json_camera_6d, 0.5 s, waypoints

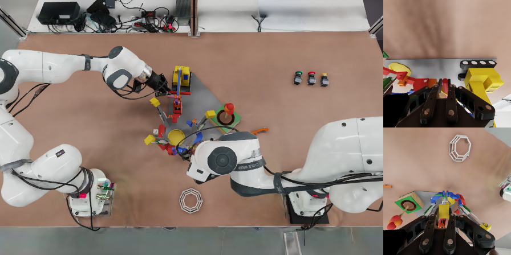R 9 88 824, -19 3 98, -92 35 -18, 26. L -123 -194 1076, 52 33 79, 7 -94 34, 16. Camera 1058, 0 -34 -94
{"right": {"position": [0.009, 0.088, 0.824], "rotation": [0.346, 0.938, 0.041, -0.920, 0.347, -0.183], "gripper": 0.026}, "left": {"position": [-0.123, -0.194, 1.076], "rotation": [-0.852, 0.121, 0.510, 0.071, -0.937, 0.341], "gripper": 0.016}}

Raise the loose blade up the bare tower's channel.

{"right": {"position": [-0.016, 0.121, 0.821], "rotation": [-0.018, 0.999, 0.029, -0.999, -0.017, -0.031], "gripper": 0.000}, "left": {"position": [-0.126, -0.190, 1.083], "rotation": [-0.865, 0.118, 0.487, 0.071, -0.933, 0.353], "gripper": 0.000}}
